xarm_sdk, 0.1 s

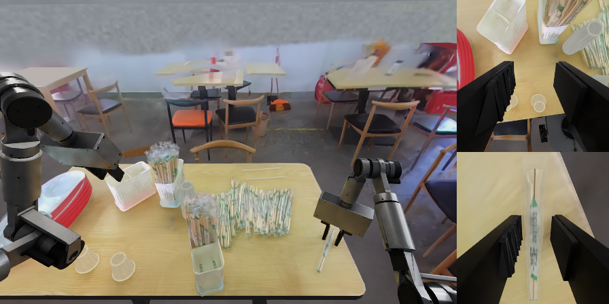R 559 -345 15, 0 1 -100, -57 -82 0, 30. L 582 318 281, 39 -7 -92, -17 -98 0, 41. Base. Camera 121 -2 660, 83 0 -56, -1 -100 -1
right.set_servo_cartesian([559.5, -344.8, 14.6, -179.7, 0.2, -34.5])
right.set_gripper_position(355)
left.set_servo_cartesian([582.1, 318.2, 281.1, 179.8, -23.4, -9.9])
left.set_gripper_position(490)
base.move(0.0, 0.0, 0.0)

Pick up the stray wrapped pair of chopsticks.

right.set_servo_cartesian([559.8, -345.1, 12.4, -179.7, 0.1, -34.5])
right.set_gripper_position(352)
left.set_servo_cartesian([582.1, 318.1, 281.0, 179.7, -23.4, -9.9])
left.set_gripper_position(476)
base.move(-0.1, 0.0, 0.0)
